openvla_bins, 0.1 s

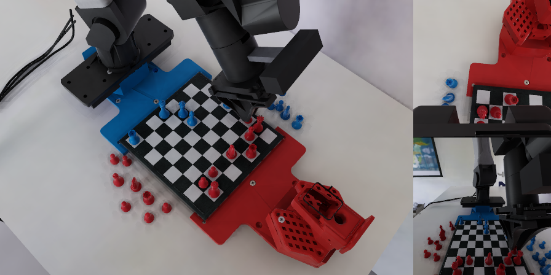R 64 -41 603, 44 69 58, -61 70 -36, 17. Camera 560, 0 -45 -89

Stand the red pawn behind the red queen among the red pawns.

128 128 128 128 128 128 58
